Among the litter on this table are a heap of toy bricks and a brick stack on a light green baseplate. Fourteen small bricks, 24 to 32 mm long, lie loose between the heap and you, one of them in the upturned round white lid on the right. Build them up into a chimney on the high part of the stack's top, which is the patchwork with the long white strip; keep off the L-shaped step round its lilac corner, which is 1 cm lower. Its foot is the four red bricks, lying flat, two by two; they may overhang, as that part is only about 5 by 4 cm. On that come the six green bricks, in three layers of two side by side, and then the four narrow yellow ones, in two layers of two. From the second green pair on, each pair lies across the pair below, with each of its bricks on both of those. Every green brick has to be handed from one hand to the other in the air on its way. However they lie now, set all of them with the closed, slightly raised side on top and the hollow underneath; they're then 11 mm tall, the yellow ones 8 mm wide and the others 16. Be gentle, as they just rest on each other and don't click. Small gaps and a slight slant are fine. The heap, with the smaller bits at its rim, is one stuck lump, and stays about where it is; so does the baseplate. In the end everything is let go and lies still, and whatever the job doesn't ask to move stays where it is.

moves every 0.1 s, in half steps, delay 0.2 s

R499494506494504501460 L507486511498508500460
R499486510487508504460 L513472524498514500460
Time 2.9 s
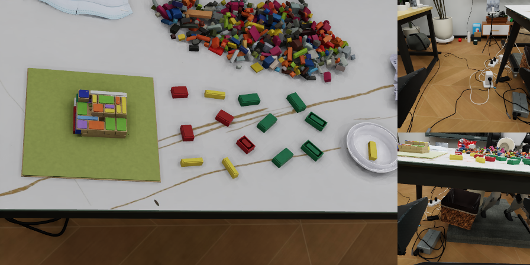C554 R557724345488500599599492512099e558696184 L403718328477511597597503523099e431702168

R496472518479516507460e531486498 L538454548497526504460e405514527
R495472524470520510466e541496508 L562450563495536503473e386524549
R481464536464522511478 L583446574495540503485
R485460548462528513488 L588448579496538501494
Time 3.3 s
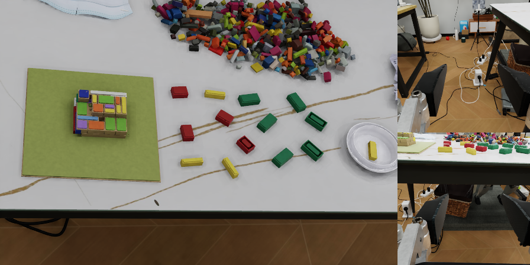C554 R558723348499518598600497502049e559699187 L411713337495515599600504505050e419705175

R483444564466526515500e488638644 L596450582496538501500
R482446572468526514500e719592758 L596454580496536501500
R482446586471522508500 L598460580494536501500
R486474587455524506500e725510888 L596462580495534503500e422520659
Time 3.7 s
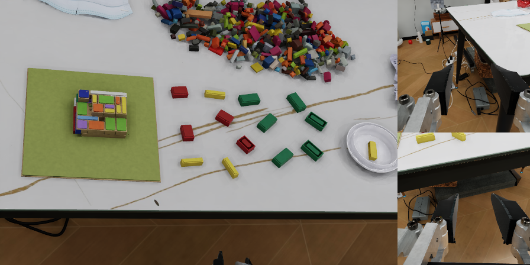C554 R557717358514543589598507482037e564713208 L430703353521519596597505478044e400714197

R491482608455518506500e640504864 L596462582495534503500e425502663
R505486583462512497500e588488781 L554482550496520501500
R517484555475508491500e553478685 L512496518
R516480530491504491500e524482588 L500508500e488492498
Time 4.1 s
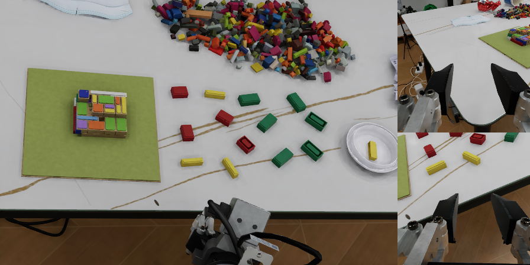C554 R553716371516559580595513472037e586720243 L447696367541522589590505457044e389718222

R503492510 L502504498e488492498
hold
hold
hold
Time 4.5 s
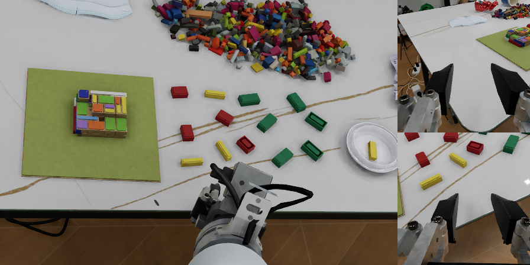C554 R554713374520561577595508470037e592717261 L447697367541523588590504457044e387717225

R499488504498492500500 L507496507
R499476508496486497500 L512492514500502500500
R500458530497478495500e590418551 L525486522500510500500e463478547
R490452545497472495500e602390563 L534484529498514502500e451466564
R490456569493470493500 L543482538495518503500
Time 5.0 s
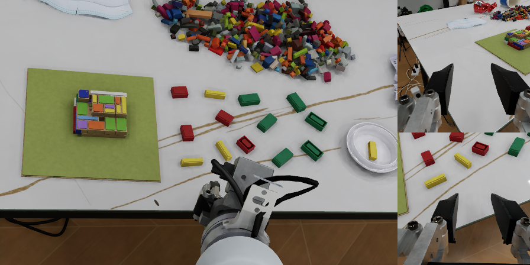C554 R552710376511564576598506481037e601708267 L451695369544522587589503454044e386717231

R476472584489464494500 L557480542496522501500
R479484596487468494500e569330588 L562480547496524501500e476464602
R485496595483472492500e542328591 L566484547494526501500e473452605
R485506597481478491500 L560484549495526503500
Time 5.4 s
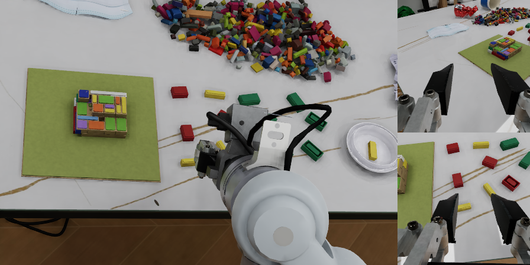C554 R546704391493569572600504506037e616682282 L463690377557525578580503440044e381711248

R482514599481480491500 L562486549496526501500
R481522596481484491500e469348597 L557492544494522501500
R486528599479488491500e450348598 L549498541494520501500e491444578
R498534587481494489500e446376585 L538502533496518501500e483438562
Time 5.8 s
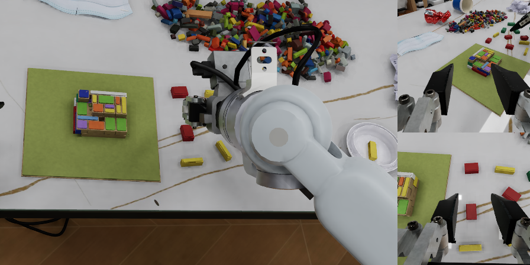C554 R539706406486577563598502520037e617655299 L476687385571528565567502426044e379703267

R512534574485498490500e446404567 L526508530497516504500
R520528543491502493500 L519512521496512501500
R512528516494502497500 L512512514498506502500
R502518502 L503510508e487476508
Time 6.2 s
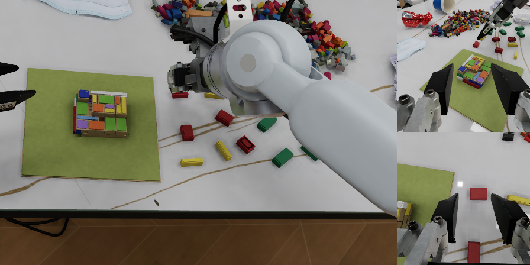C554 R538712419487583554597500523037e609638311 L484687390578530554557500418044e378696278

R498508500e493486505 L502504502e485478504
R500504498e495486503 L494502503
L496502501
hold
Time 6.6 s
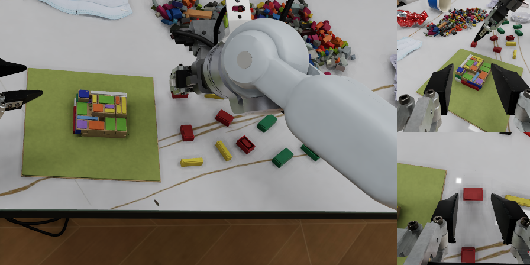C554 R538714419488584553597500523037e608637313 L485688391579531554556500417044e378693280

hold
hold
hold
hold
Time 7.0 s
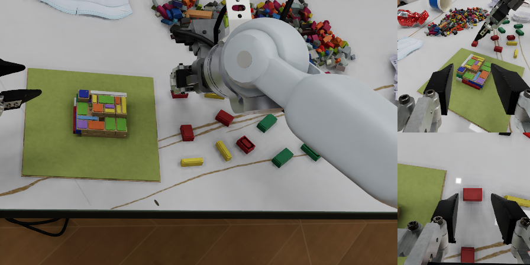C554 R538714419487584553597500523037e607636313 L484688391578531554557501418044e378693280

hold
R497512504
R495522507
R497528506
R499528506e484480514
R501520506e484470512
R503510505
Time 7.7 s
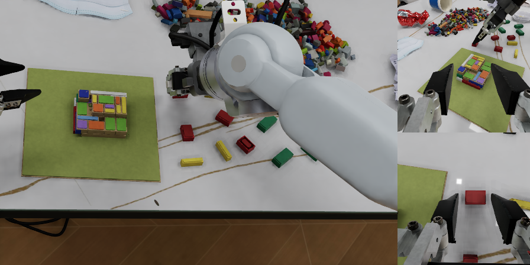C554 R537719420487584553597501523037e606636314 L484688391578531554557501418044e378693280

R504504503500502498477
R500502500498500500477
R500500500500500500484
R502500502500500500492
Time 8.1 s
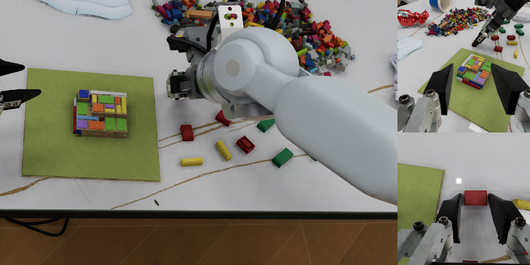C554 R537720421487584553597500523023e605633315 L484688391578531554557501418044e378693280

R500500500500500498492
R500500500500500498492
hold
hold
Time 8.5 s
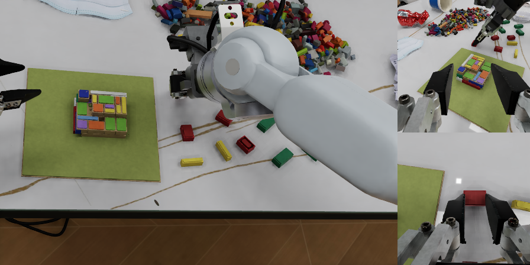C554 R537720421488584553597500523023e605633315 L484688391578531554557501418044e378693280

R500488500
R500474500
R487452494500504500490e492462499
R473436488500508500490e488452500
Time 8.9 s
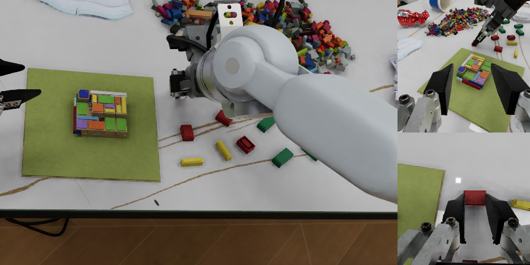C554 R537718421488584552597499523023e604631315 L484688391578531554557501418044e378693280

R435438471502510500490
R407448455502512500490
R396470447500510500490
R407480457502510500490
